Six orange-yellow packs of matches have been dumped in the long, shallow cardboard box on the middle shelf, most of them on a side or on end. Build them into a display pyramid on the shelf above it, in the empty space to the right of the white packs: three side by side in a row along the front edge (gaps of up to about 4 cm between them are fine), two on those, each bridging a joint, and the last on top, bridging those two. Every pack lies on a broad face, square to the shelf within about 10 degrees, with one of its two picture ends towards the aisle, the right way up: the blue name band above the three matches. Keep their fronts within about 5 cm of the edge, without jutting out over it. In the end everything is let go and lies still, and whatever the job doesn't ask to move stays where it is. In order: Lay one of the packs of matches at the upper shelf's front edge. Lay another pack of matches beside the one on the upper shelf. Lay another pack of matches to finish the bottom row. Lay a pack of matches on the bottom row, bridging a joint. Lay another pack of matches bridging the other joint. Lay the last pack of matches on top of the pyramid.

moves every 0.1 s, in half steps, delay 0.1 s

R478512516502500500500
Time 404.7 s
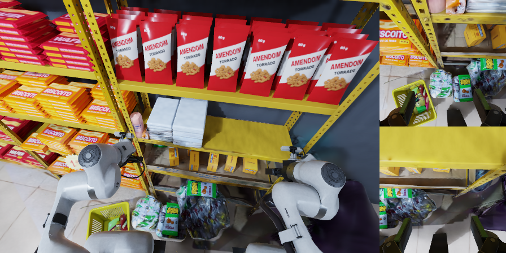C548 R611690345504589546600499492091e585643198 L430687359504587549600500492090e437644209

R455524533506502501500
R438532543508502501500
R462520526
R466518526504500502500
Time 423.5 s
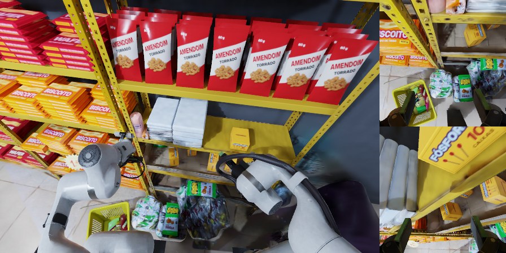C548 R549695369466542584560578485091e595624225 L430687359504587549600500492090e437644209

R466548499500500476500
R460560498499500474500
R463558508500500476500
R465558514500500478500e391524513
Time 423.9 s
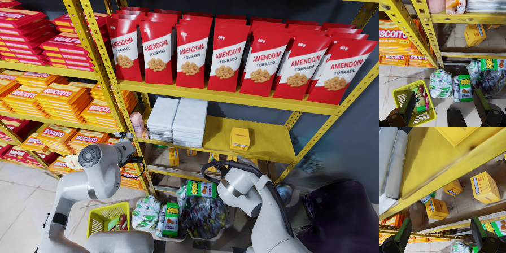C548 R541706368473548584574566486091e574625225 L430687359504587549600500492090e437644209

R461562514500498478500e387534512
R475544509500498484500
R477540512503498486500
R476546521502496482500
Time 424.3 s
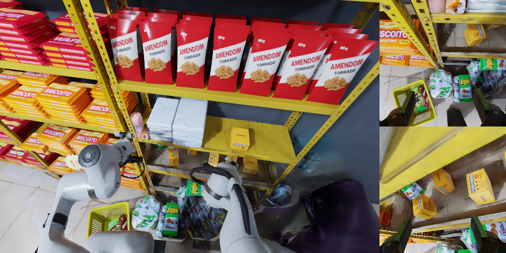C548 R535717370479551583583555487091e555631228 L430687359504587549600500492090e437644209

R469566527500496478500e398556521
R478542520501498486500e420554502
R476542517501498488500
R474548521500496484500
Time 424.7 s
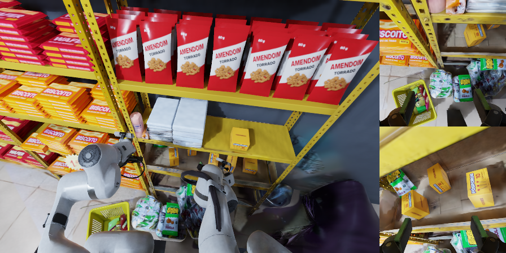C548 R530727374483553583589544490091e541639232 L430687359504587549600500492090e437644209

R476562539500494482500
R483542534501496488500e435566513
R483540528501496488500e438576500
R475544527500494484500
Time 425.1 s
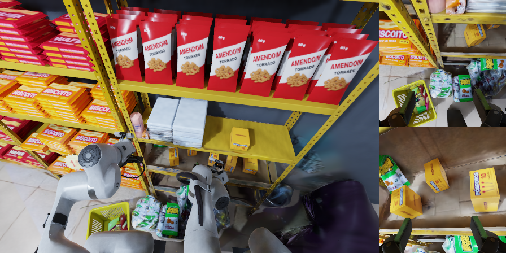C548 R526736381485555582594534494091e529649237 L430687359504587549600500492090e437644209

R472558543500494482500
R488538541499498488500e459554530
R486532542499496490500e464558524
R478538536499492486500
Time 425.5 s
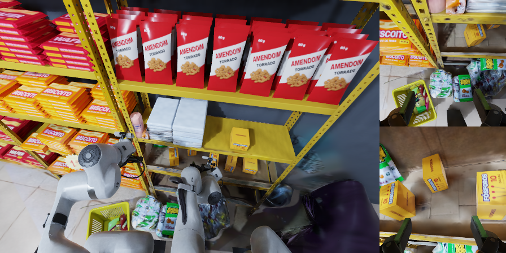C548 R522745388488556582597524498091e519662241 L430687359504587549600500492090e437644209

R477550551500494484500
R491534545499498490500
R489526547499496490500
R483528546499492486500e482542536 L500500502
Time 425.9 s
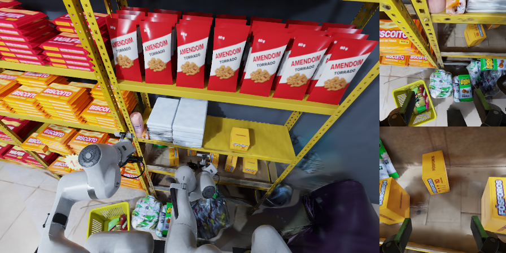C548 R519752396489557581599516502091e514671247 L430687359504587549600500492090e437644209

R480536558499494486500e479554548
R491534547497498490500
R490520535497498492500
R489506531499496494500
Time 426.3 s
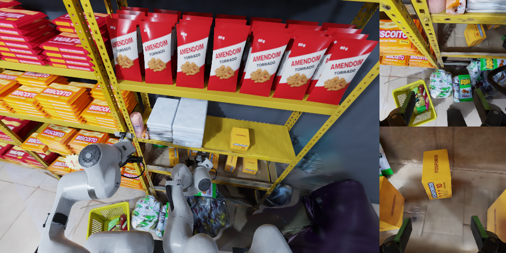C548 R515759406491560580600506507091e511679256 L430687359503587549600500492090e437644209

R491514533499496494500
R497516528497498494500
R494512523
R494506517500500498500e497512512
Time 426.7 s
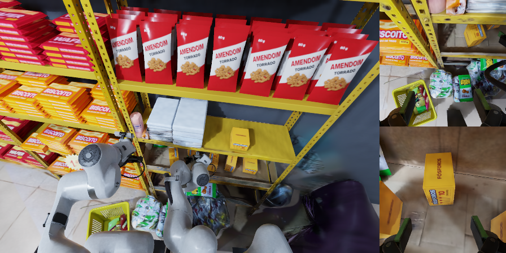C548 R514760412491561579600503510091e510681262 L430687360503587549600500492090e437644209

R497508512500498496500e497516508
R497510512
R495508515
R498506516500500498500
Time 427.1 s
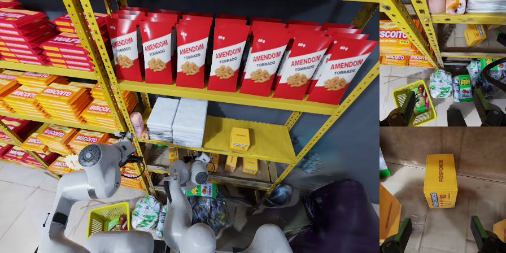C548 R513761415491561579599501511091e510683264 L430687360503587549600500492090e437644209

R501506510
R498504504
R498502500
hold
